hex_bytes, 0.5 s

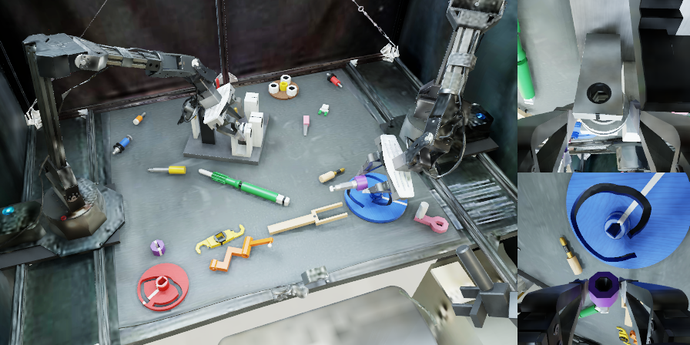R 252 784 674, -45 86 26, 17 36 -92, 34. L -45 770 846, 53 84 -12, 16 4 99, 48. Camera 864, 0 74 67, 100 0 0

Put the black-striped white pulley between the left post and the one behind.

65E5649CEAD582C7F9FFF800800800800800800425
